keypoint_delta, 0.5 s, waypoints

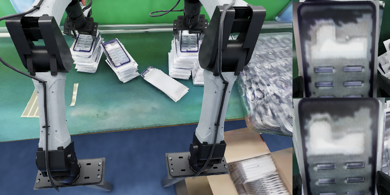R 200 397 585, 22 94 27, 97 -18 -16, 84. L -258 431 610, -7 95 30, 100 7 0, 84. Camera 562, 3 83 56, 100 -4 0

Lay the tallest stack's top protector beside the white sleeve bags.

R500500500514497498486503502 L500499500485499500514500500
